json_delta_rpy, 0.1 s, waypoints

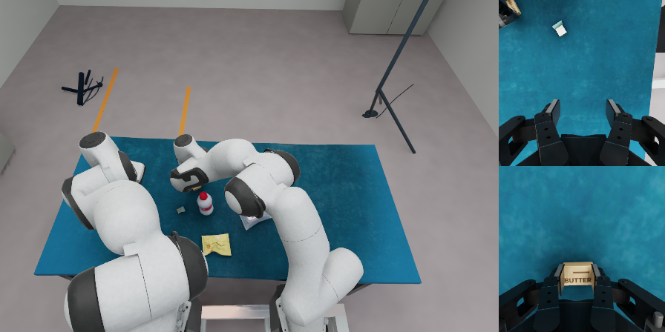R 506 183 23, 0 -1 -100, 38 -92 1, 31. L 329 370 241, -1 0 -100, -100 5 1, 55. Camera -146 -26 1154, 56 -3 -83, -2 -100 3

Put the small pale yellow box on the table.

{"right": {"position": {"x": -1.3, "y": 0.1, "z": 0.0}, "rotation": {"roll": 0.1, "pitch": 0.2, "yaw": 0.7}, "grip": 0.77}, "left": {"position": {"x": 0.6, "y": 0.7, "z": 0.5}, "rotation": {"roll": -0.1, "pitch": 0.2, "yaw": 0.1}}}
